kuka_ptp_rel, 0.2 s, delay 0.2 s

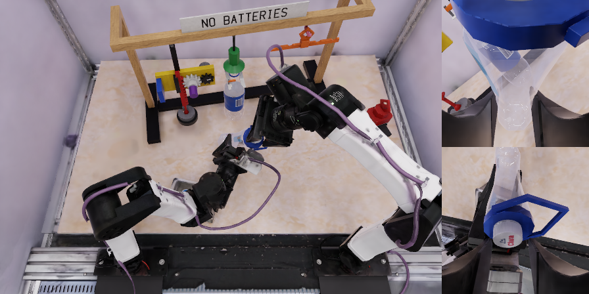R joints 42 86 97 -66 -1 50, 246 -48 278, 40 40 -83, -4 -89 -45, 40. L joints -63 98 31 75 -40 38, 297 6 182, 92 -38 11, -27 -80 -53, 33. Camera -157 16 960, 49 4 -87, 1 -100 -4

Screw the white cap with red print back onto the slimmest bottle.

R: PTP_REL {A1 0.04, A2 0.16, A3 0.28, A4 -0.06, A5 0.04, A6 0.06}
R: GRIP(40.4)
L: PTP_REL {A1 0.03, A2 -0.12, A3 0.03, A4 0.27, A5 0.32, A6 -0.19}
L: GRIP(0.0)
